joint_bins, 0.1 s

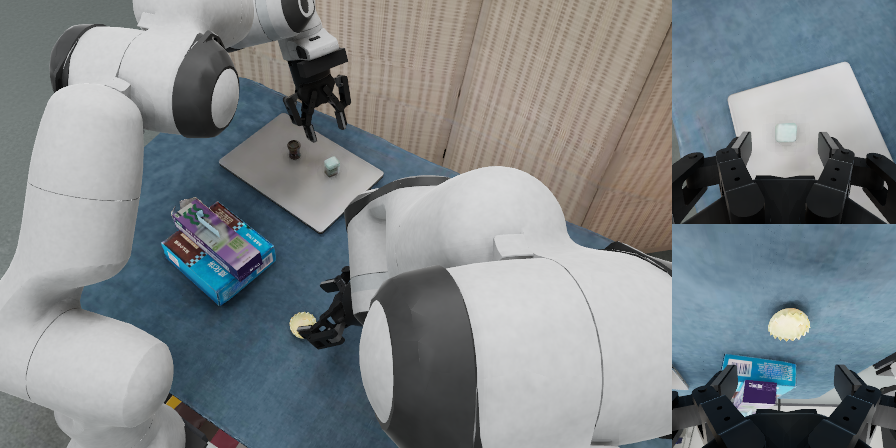R joints 12 13 29 -144 90 146 -9, 316 135 86, -14 71 -70, -98 -19 0, 85. L joints 16 43 -1 -78 -22 102 92, 652 341 122, -19 -43 -88, -91 40 0, 60. Camera -62 -162 943, 51 34 -79, 56 -83 0

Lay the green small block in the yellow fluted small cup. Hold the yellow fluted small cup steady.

128 128 128 128 128 128 128 255 128 128 128 128 128 128 128 179
